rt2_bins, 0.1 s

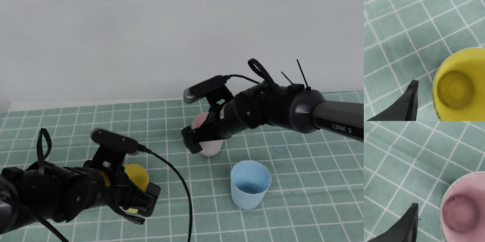R 462 -7 64, 45 29 -84, 53 -85 0, 100. L 327 150 66, 50 -22 -84, -41 -91 0, 100. Camera 23 36 575, 68 2 -73, -1 -100 -4

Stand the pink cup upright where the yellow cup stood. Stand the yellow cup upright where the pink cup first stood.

0 128 128 128 129 128 128 44 128 128 128 128 128 128 44
